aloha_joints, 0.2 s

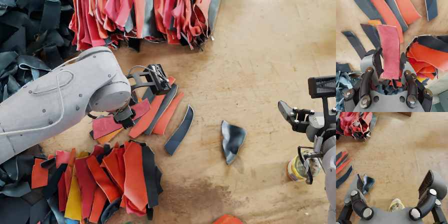R joints -88 -80 92 -125 -76 -3 63, 462 -237 205, 81 14 -57, 16 -99 -2, 121. L joints 9 -57 6 -80 15 -15 -66, 441 158 92, 1 -8 -100, -89 -45 3, 34. Camera 191 50 1025, 27 1 -96, 4 -100 0
[0.153, -0.987, 0.099, -1.400, 0.256, -0.262, -1.154, 0.29, -1.543, -1.398, 1.614, -2.189, -1.334, -0.059, 1.099, 1.00]

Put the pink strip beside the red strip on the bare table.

[0.165, -1.002, 0.107, -1.503, 0.267, -0.165, -1.171, 0.27, -1.543, -1.398, 1.614, -2.189, -1.334, -0.059, 1.099, 1.00]
